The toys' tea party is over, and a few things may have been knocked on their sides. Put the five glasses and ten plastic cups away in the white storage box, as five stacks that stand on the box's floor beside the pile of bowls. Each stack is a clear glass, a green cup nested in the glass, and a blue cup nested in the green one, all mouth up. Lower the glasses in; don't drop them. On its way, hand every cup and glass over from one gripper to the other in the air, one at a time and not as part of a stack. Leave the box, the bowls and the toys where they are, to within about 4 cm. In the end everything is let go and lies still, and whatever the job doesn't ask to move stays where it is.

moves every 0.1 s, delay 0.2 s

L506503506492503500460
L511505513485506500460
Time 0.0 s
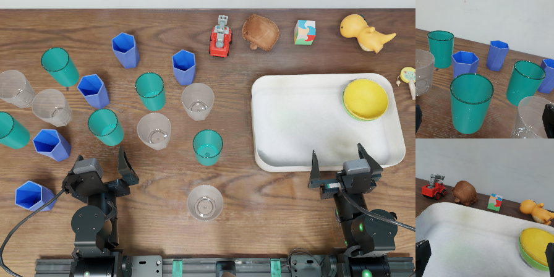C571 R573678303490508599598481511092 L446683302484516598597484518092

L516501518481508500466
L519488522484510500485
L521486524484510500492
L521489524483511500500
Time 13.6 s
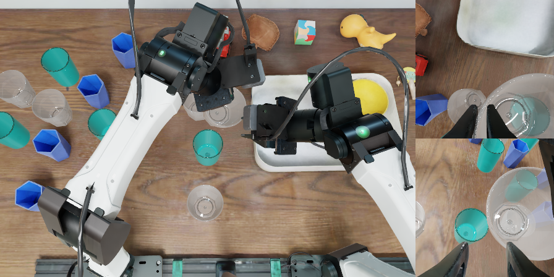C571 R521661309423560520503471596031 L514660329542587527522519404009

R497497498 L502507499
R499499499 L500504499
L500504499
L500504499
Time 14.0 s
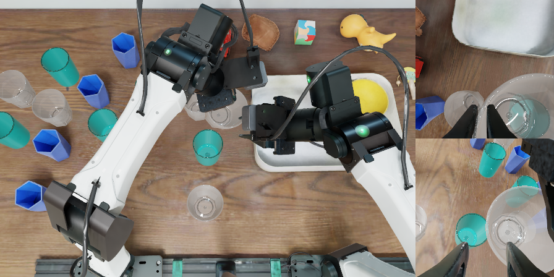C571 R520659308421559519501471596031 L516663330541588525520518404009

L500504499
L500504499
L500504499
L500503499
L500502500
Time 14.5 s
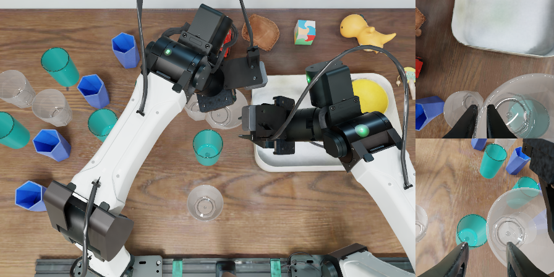C571 R520659308421559518500471596031 L516663329541588525520518404009

hold
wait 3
R491505503500500501500
R482511505500500503500
R478516505
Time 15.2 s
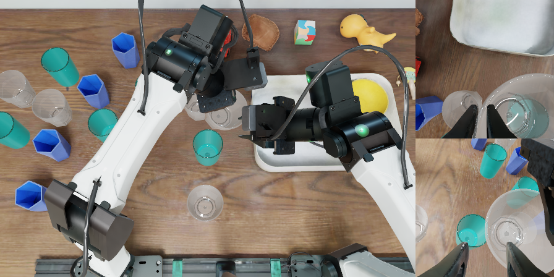C571 R520659308421558518500470596031 L516664329541588524520517404009

R481524501495502500500
R484526501494503499500
R485525502495504498500
R492521501495504498500
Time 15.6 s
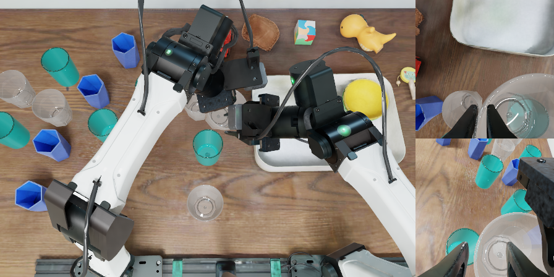C571 R512660310418554518498466594031 L516664329541588524520517404009

R498517500495504498500
R502513500496504498500
R502512499496503498500
R502512499497503498500
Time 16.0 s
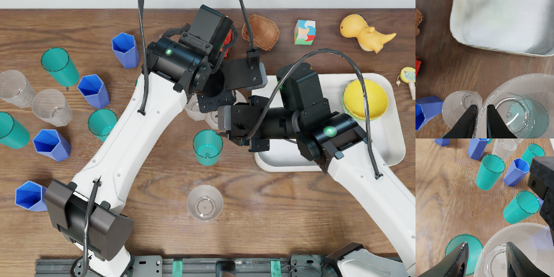C571 R509663311418554518499468595031 L516664329541588524520517404009

R502512499497502498500
R502509499498502499500
R501505500
R501502500499501499469
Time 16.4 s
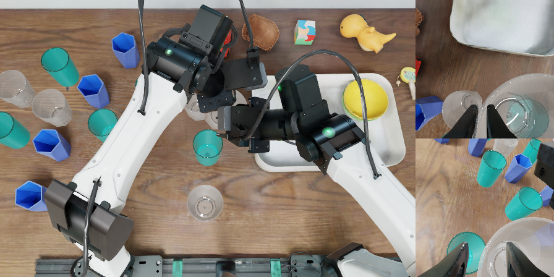C571 R509665310419556518500469595031 L516664329541588524520517404009

R500500500500500500469
R501500499499500500489 L499498500
R501499500500500500489 L499497501
R501499501500500500489 L499497501
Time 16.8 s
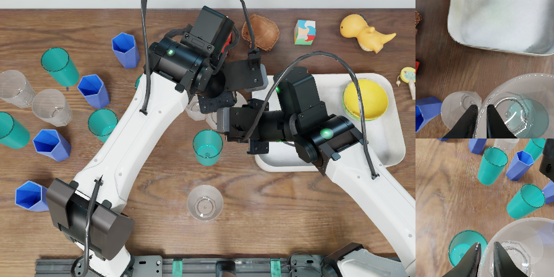C571 R509667310420557518501470595012 L516664329541588523519517403009

L498497501501499500518
L499497500501499500518
L498497500501499500514
R499496500 L497497500
R499496500 L491484497
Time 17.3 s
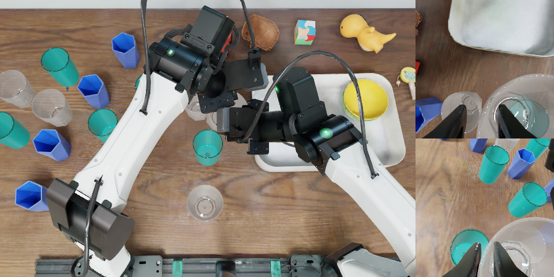C571 R509667310420557518501472596012 L516664329541588524520517403025

R499496500 L485471494
R499496500 L487470496
R499496500 L481469499506500498500
R499496500 L472470495506501498500
